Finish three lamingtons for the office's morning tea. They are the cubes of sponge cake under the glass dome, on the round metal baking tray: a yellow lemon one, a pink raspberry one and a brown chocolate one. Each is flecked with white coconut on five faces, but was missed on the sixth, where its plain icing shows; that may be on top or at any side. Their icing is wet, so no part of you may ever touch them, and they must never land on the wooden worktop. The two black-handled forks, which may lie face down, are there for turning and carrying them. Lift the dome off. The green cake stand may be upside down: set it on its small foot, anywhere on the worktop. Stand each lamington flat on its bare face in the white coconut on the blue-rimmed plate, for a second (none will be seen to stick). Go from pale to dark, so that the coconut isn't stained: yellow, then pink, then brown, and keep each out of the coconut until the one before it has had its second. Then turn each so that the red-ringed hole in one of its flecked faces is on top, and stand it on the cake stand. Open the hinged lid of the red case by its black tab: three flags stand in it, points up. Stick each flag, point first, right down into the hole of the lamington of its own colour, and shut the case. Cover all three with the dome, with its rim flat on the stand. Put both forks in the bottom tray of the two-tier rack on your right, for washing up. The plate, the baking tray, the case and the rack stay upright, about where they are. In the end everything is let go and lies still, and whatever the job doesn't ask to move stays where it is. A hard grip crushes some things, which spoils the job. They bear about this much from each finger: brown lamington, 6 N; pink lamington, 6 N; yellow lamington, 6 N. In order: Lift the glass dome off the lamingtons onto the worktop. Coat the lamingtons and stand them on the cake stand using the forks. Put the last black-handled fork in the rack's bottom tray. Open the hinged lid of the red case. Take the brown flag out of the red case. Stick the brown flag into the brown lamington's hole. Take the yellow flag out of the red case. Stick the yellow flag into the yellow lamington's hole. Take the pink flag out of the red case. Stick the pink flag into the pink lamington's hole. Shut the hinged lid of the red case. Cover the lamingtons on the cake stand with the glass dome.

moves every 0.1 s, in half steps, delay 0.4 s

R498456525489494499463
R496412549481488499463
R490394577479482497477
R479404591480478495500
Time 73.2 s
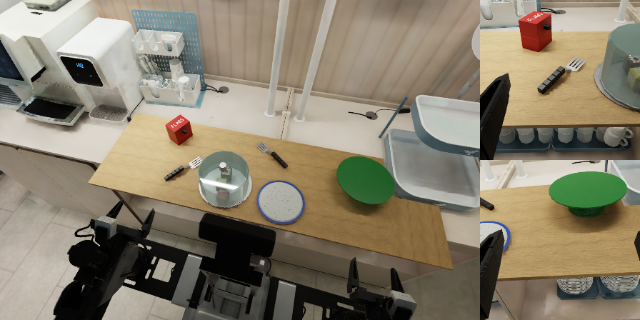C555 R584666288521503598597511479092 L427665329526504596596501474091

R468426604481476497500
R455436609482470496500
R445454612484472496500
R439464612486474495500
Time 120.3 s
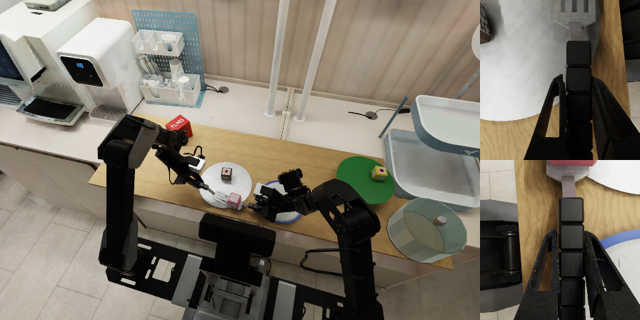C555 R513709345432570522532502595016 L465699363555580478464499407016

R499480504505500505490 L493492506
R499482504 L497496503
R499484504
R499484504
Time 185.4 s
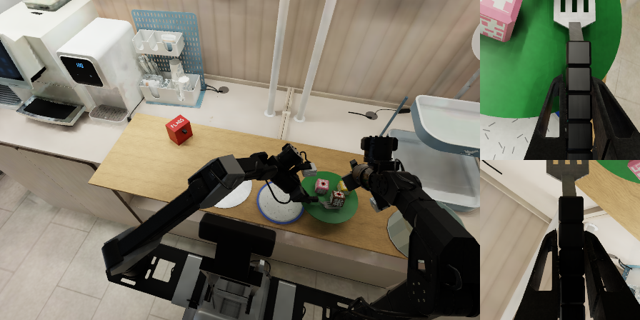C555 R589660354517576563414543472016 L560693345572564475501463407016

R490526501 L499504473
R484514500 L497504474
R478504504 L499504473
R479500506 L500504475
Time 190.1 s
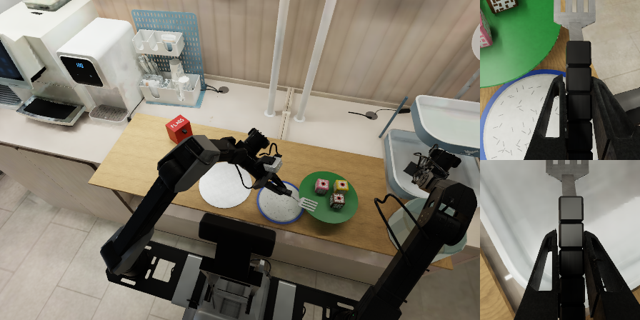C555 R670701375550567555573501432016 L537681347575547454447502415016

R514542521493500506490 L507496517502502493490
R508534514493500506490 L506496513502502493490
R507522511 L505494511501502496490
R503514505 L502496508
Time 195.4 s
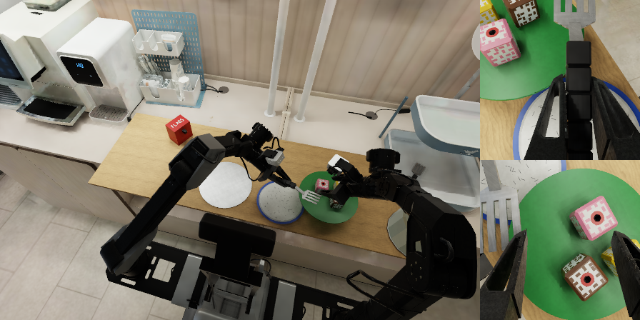C555 R568674348459577548567490573057 L541681354577541450442511419016

R489500490500494500500
R495500495
R495500497
R496498499
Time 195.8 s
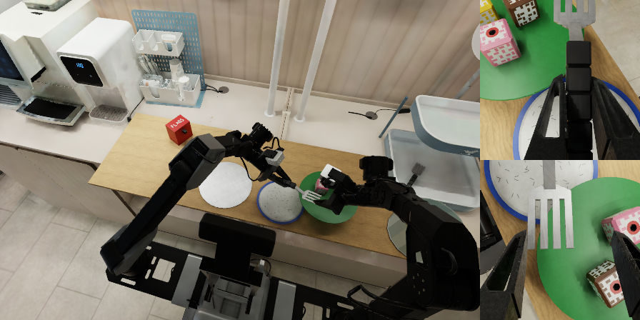C555 R562675341454577544559489580057 L541681354577541450442511419016

R498498499
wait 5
R488514501
R476528502
R476534504
R484530509
R490526511
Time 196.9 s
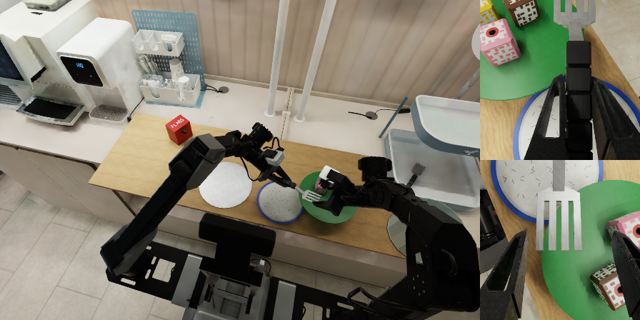C555 R560675341453577543557489581057 L541681354577541450442511419016

R494520508
R497514505
R501508502
R502506501
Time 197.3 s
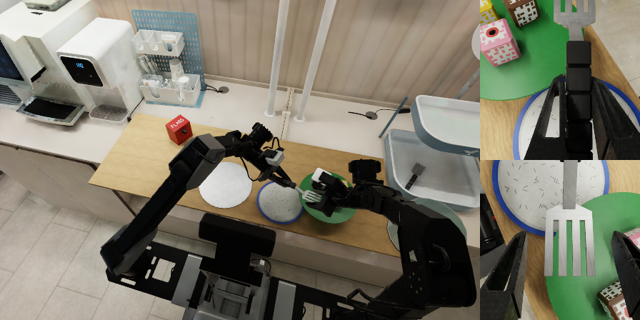C555 R556679342452576544557489582057 L541681354577541450442511419016

R502506501
R502506501
R502506501
R502504501
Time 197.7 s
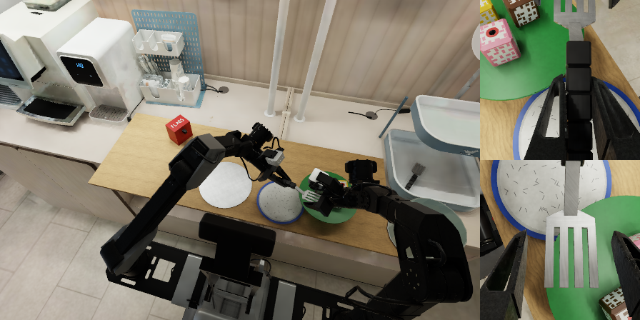C555 R555680343452576544557489582057 L541681354577541450442511419016

hold
R500502500500500500460
R500502500500500500460
R500500500500500500460
R500500500500500500465
R500500500500500500465
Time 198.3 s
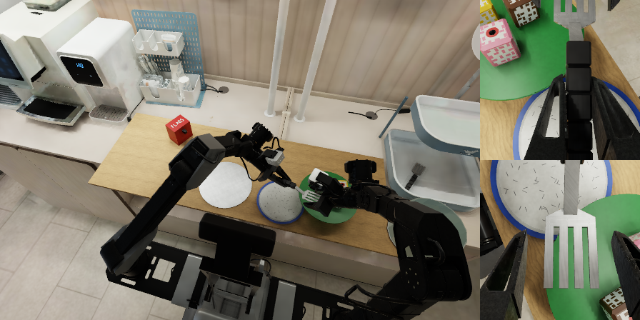C555 R555681343453577543557489582051 L541681354577541450442511419016

R500500500500500500465
hold
hold
hold
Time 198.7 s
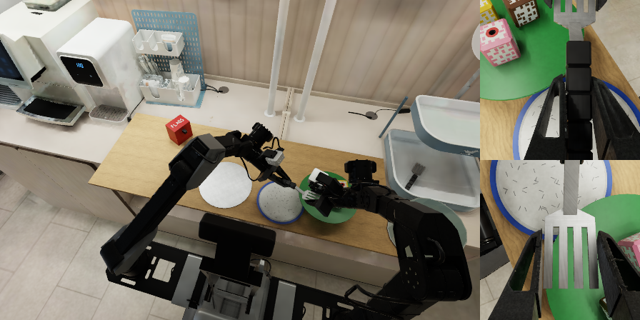C555 R555681343453577543557489581036 L541681354577541450442511419016

hold
L500500500500500500520
L500500500500500500520
L500500500500500500516
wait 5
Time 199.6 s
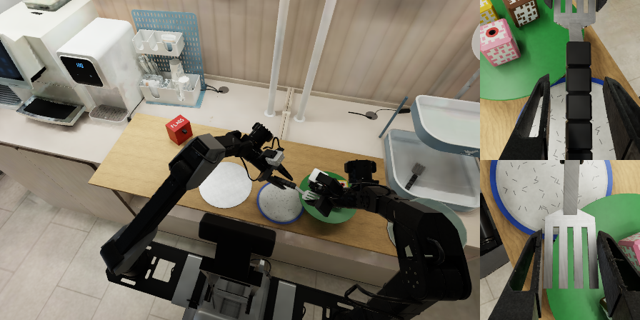C555 R555681343453577543557489581036 L541681354577541450442511419035

hold
L464480522
L431462545
R534472532498518501490 L416474566509486502500
R567446563496536499490 L423496566518476506500
R594430587501546498490 L421516552518474512500
R601436585501546498490 L422518548517474510500
R609450576499548498490 L420518550519474509500
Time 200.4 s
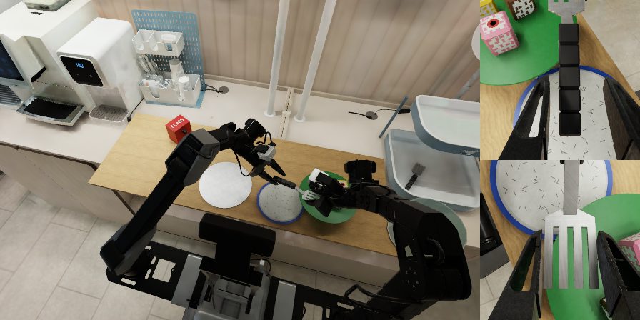C555 R556681343453577543558490581036 L533678359577541451442512419035

R613458573498550501490 L417518555519472509500
R619470565500550500490 L421518554519472509500
R626478561502550499490 L421518552519474509500
R632494552501552502490 L420518550519474509500
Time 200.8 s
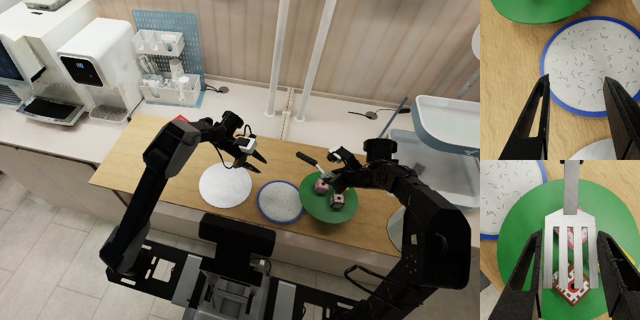C555 R573670357469579553580491559036 L519679370581551471456521413035

R634502545502552501490 L419518553519474509500
R635516534502550499490 L419518553520474511500
R633526526502550501490 L419518553520472511500
R633536518504550501490 L421516552519474509500
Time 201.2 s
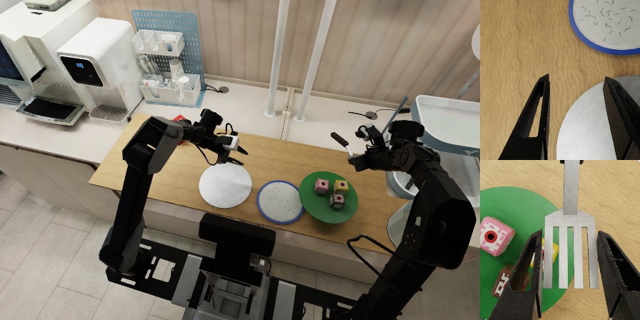C555 R596664369489579560596493527036 L503683382581558494471532410035

R634544512504548501490 L420518550519474509500
R629554503504546501490 L419518553519472509500
R628560497504546501490 L418518551519474509500
R621570486504544501490 L420518550519474509500
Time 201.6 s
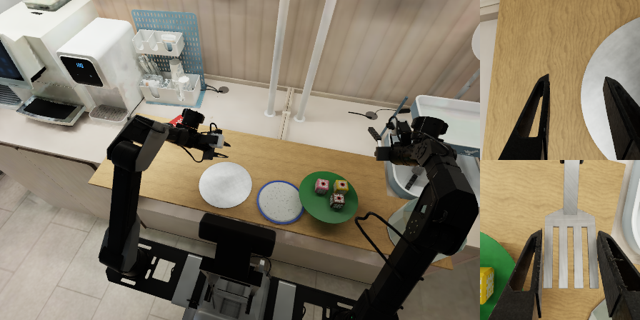C555 R622668376510579561599494492036 L488686393576562517485543411035

R618576483506542500490 L418520551519472509500
R612582476506542500490 L420522550519474509500
R608586471504540501490 L418524551517474510500
R602592464504538501490 L425524545515476508500
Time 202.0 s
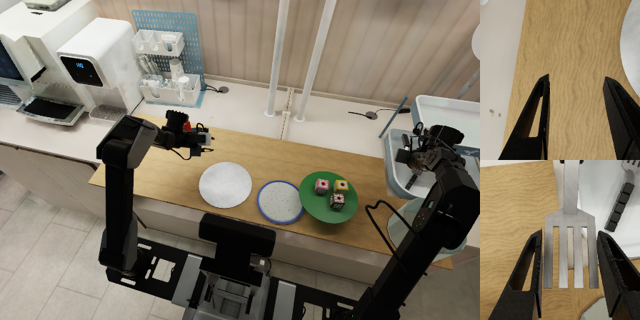C555 R646678376529577557591496460036 L473689404567562540497556417035

R600594463506538500490 L432520541515478508500
R571576485502524499490 L443518534512480507500
R540560510498508501490 L450518530510482506500
R526546528 L461516523507488504500
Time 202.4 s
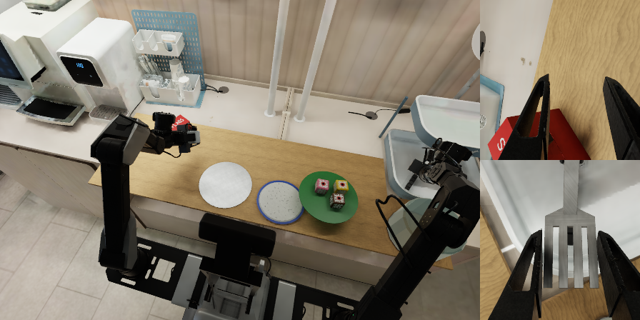C555 R668694372544574550576499435036 L458692415555559559508567426035

R526538534500500500490 L469514517505490505500
R524534529 L475510513503492503500
R523532525501500502490 L480510510503494503500
R515524517 L484508509503494503500
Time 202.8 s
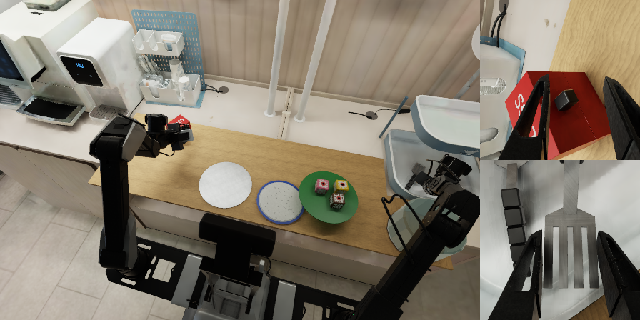C555 R680710369550575543566500425036 L448694422545554571514574434035

R512514513 L488506507502494501500
R506506509 L492506502
R506496507 L494508500
R503494503 L496506499
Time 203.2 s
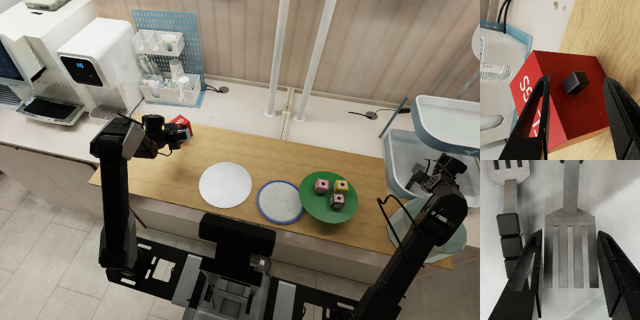C555 R684715374549576543566500425036 L444695424541553574516576437035

R501496502 L496506499
L498506499
L498504499
L498504499
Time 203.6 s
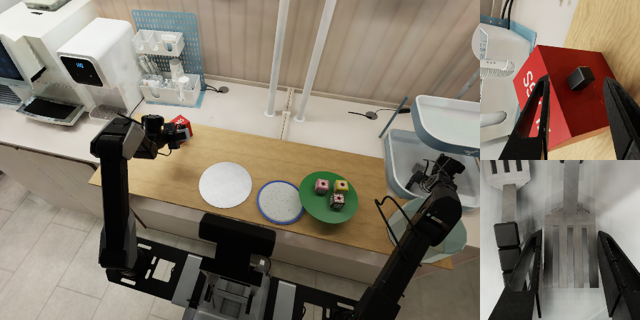C555 R685718376549576543566500425036 L442695426539552576516578439035

hold
hold
hold
hold
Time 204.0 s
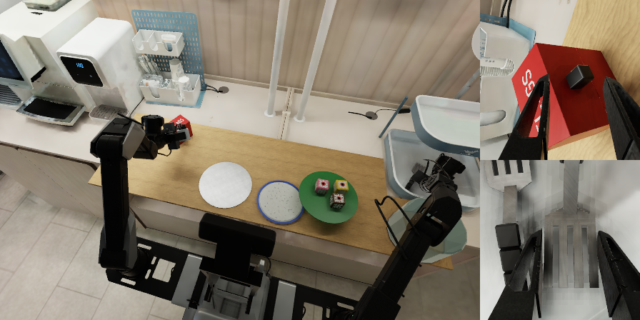C555 R685718376549576543566500425036 L442695426539552576516577439035

hold
R500498500498500501520 L504516507498500501494
R500498500498500501520 L508532514498500501494
R502500499499500498517 L515536525
R499506498 L518524535
R482480480 L508494529499494488500
R470448467501500498500 L495476520491486475500
R462424458 L484462519490484472500
